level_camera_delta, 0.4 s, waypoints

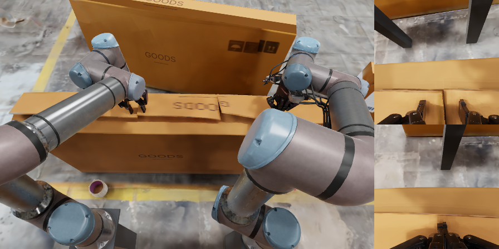R 381 797 524, -1 98 -21, -100 0 2, 0. L -200 794 538, 21 95 -22, -98 22 2, 50. Camera 1567, 1 86 51, 100 -1 0

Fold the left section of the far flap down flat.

R500509497500500500500 L500508496500500500499
